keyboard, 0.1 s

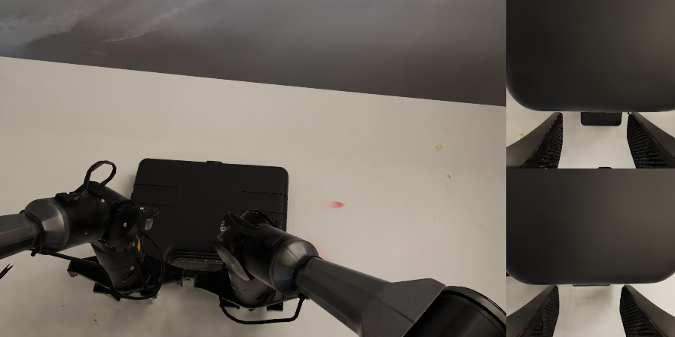R 1 707 237, 4 100 3, 100 -3 -8, 42. L -183 704 249, -3 100 -8, 100 2 -9, 43. Camera 736, 0 82 57, 100 0 0

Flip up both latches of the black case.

R> i4 L> a1 i4
